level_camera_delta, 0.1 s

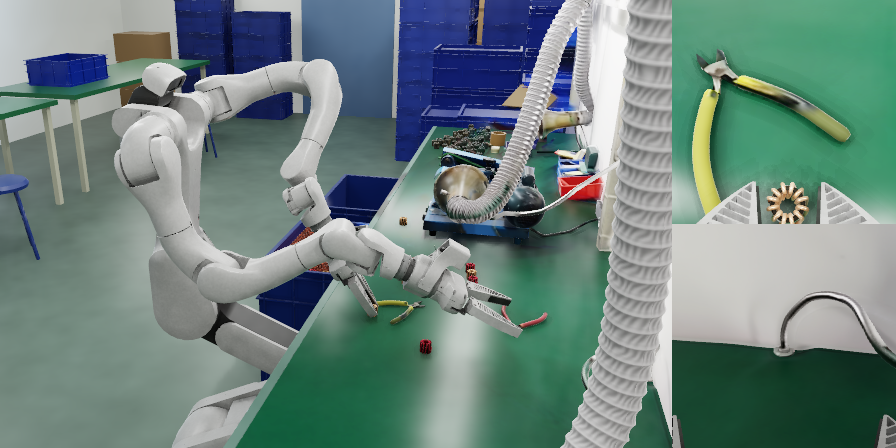R 370 671 1271, 91 42 -6, -8 2 -100, 119. L 91 781 1526, 50 87 -5, -10 0 -99, 36. Base. Camera 805, 0 34 94, 100 0 0

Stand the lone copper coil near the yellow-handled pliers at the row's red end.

R500500500 L502500500500500500483 B500500500
